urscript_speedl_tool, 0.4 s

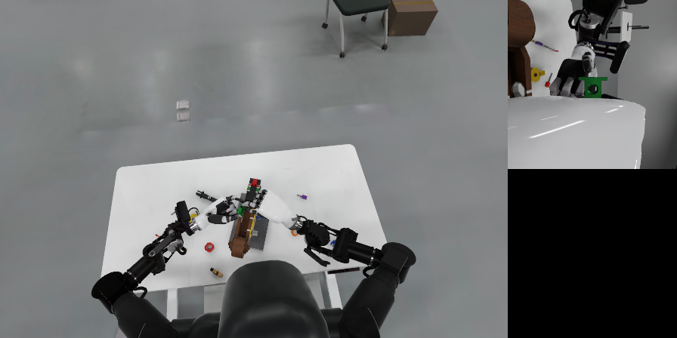R -50 869 354, -92 38 5, -38 -92 3, 19, tips -57 135 183, -64 173 195, -55 135 143, -77 133 138, -98 136 136. L -74 881 352, 76 -53 -37, 36 -12 93, 48, tips 27 128 194, 33 192 203, 30 137 150, 52 135 148, 72 138 148. Camera 1229, -2 87 50, 100 2 0

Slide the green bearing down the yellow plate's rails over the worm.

speedl(in_tool([0.000, 0.000, 0.000, 0.00, 0.00, 0.00]), a=5) # right
rq_move(255) # right
set_thumb([0.000, 0.000, 0.000]) # right
set_index([0.000, 0.000, 0.000]) # right
set_middle([0.000, 0.000, 0.000]) # right
set_ring([0.000, 0.000, 0.000]) # right
set_little([0.000, 0.000, 0.000]) # right
speedl(in_tool([-0.001, 0.000, 0.033, 0.00, 0.00, 0.00]), a=5) # left
rq_move(98) # left
set_thumb([0.000, 0.000, 0.000]) # left
set_index([0.000, 0.000, 0.000]) # left
set_middle([0.000, 0.000, 0.000]) # left
set_ring([0.000, 0.000, 0.000]) # left
set_little([0.000, 0.000, 0.000]) # left
